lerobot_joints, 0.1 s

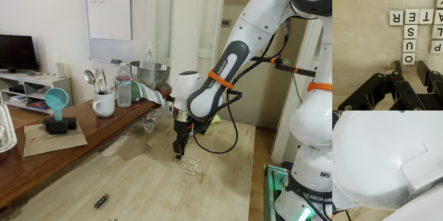R joints -42 7 32 -150 -10 157 -2, 433 -67 24, 2 0 -100, 2 100 0, 31. Camera 223 634 518, 35 -86 -38, -92 -39 5
{"j1.pos": -42.2, "j2.pos": 7.2, "j3.pos": 31.7, "j4.pos": -149.5, "j5.pos": -9.7, "j6.pos": 156.8, "j7.pos": -1.8, "grip.pos": 35}

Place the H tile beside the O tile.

{"j1.pos": -45.4, "j2.pos": 2.7, "j3.pos": 31.4, "j4.pos": -151.3, "j5.pos": -2.5, "j6.pos": 157.6, "j7.pos": -8.2, "grip.pos": 35}
